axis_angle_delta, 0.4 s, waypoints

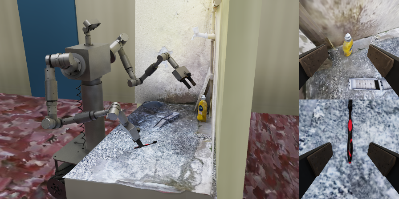R 450 -310 39, 29 35 -89, 75 -66 -1, 67. L 649 259 259, 71 -17 -68, -22 -98 1, 78. Camera 1024 -1675 859, -32 88 -34, 94 34 0

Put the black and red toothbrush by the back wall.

right position: 0.2 0.2 -0.5; gripper: 5.6
left position: 0.1 0.3 0.0; rotation: 0.41 -0.07 0.91 0.4; gripper: 7.8
